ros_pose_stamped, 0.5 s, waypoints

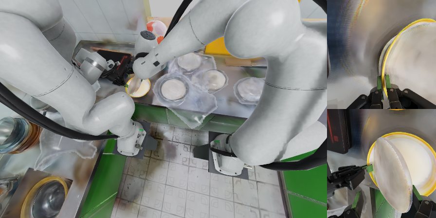R 354 343 326, -4 48 -88, 7 -88 -48, 88. L 345 450 233, 3 -44 -90, 7 -90 44, 9. Camera -91 10 924, 37 14 -92, 16 -98 -9
right_pose: {position: {x: 0.3543, y: 0.3427, z: 0.3256}, orientation: {x: -0.968, y: -0.037, z: 0.009, w: 0.247}}
right_gripper: {position: 0.0876}
left_pose: {position: {x: 0.3449, y: 0.4496, z: 0.2331}, orientation: {x: 0.974, y: 0.036, z: 0.005, w: 0.225}}
left_gripper: {position: 0.0092}

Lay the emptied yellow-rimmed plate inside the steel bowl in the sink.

right_pose: {position: {x: 0.3533, y: 0.3412, z: 0.3278}, orientation: {x: -0.968, y: -0.038, z: 0.010, w: 0.248}}
left_pose: {position: {x: 0.3452, y: 0.4505, z: 0.2316}, orientation: {x: 0.974, y: 0.036, z: 0.008, w: 0.224}}
left_gripper: {position: 0.0000}
